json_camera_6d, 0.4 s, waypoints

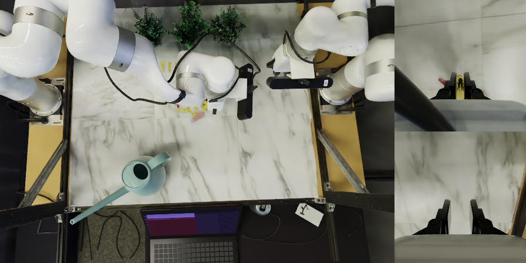R 281 -199 890, 0 17 98, 100 -3 0, 25. L 61 -104 956, 0 17 98, -6 98 -17, 10. Camera 967, 0 -17 -98
{"right": {"position": [0.281, -0.199, 0.890], "rotation": [-0.033, -0.984, 0.173, 0.999, -0.032, 0.004], "gripper": 0.025}, "left": {"position": [0.061, -0.104, 0.956], "rotation": [0.998, 0.057, -0.015, -0.058, 0.983, -0.173], "gripper": 0.010}}

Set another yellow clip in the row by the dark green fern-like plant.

{"right": {"position": [0.280, -0.198, 0.889], "rotation": [-0.032, -0.984, 0.173, 0.999, -0.032, 0.006], "gripper": 0.024}, "left": {"position": [-0.044, -0.162, 0.953], "rotation": [0.789, 0.605, -0.107, -0.615, 0.777, -0.134], "gripper": 0.000}}
